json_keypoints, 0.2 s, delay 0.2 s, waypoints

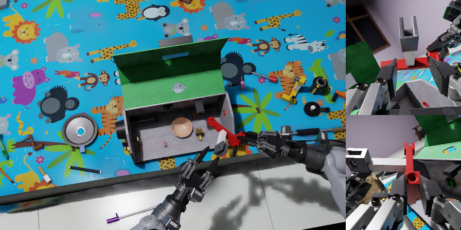R 415 -178 508, 43 90 2, 82 -38 -43, 18. L 374 -82 519, 66 -71 24, -56 -68 -48, 39. Camera 105 84 1605, 35 -6 -93, -17 -99 0
{"right": {"points": [363.5, -286.0, 505.4, 399.6, -170.4, 515.9, 430.6, -184.9, 499.4]}, "left": {"points": [295.1, 4.1, 489.1, 357.3, -101.5, 504.5, 390.3, -61.6, 532.5]}}

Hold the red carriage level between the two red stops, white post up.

{"right": {"points": [363.4, -284.9, 507.5, 407.6, -173.1, 513.8, 423.9, -180.8, 505.2]}, "left": {"points": [309.1, -8.0, 493.5, 371.3, -113.9, 508.3, 404.8, -73.4, 536.8]}}
